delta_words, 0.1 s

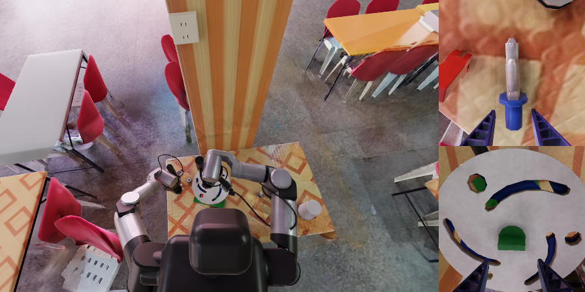R -59 1009 333, 0 100 4, -62 3 -79, 48. L -310 1291 363, 4 100 3, 89 -2 -45, 37. Camera 1314, -2 88 48, 100 2 0

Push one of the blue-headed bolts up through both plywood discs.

R right 8 up 1 near 12 tipnear 1 ccw 1 tipright 1 open 6 L right 1 down 4 tipaway 0 open 1
